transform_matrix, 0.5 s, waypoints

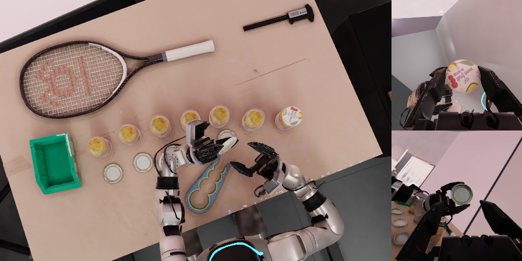R 262 -114 269, 57 68 46, 41 -72 57, 72. L 301 -82 294, -3 -71 71, -14 70 70, 58. Camera 250 20 1392, 10 -3 -99, -32 -95 0
right matrix: -0.717 0.405 0.568 0.262 0.134 -0.719 0.682 -0.114 0.684 0.565 0.460 0.269; gripper: 0.072
left matrix: 0.990 -0.141 -0.031 0.301 0.078 0.704 -0.706 -0.082 0.121 0.696 0.708 0.294; gripper: 0.058

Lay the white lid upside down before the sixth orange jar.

right matrix: -0.710 0.403 0.577 0.288 0.136 -0.725 0.675 -0.086 0.690 0.558 0.460 0.291; gripper: 0.071
left matrix: 0.991 -0.127 -0.033 0.299 0.067 0.707 -0.705 -0.084 0.112 0.696 0.709 0.293; gripper: 0.044
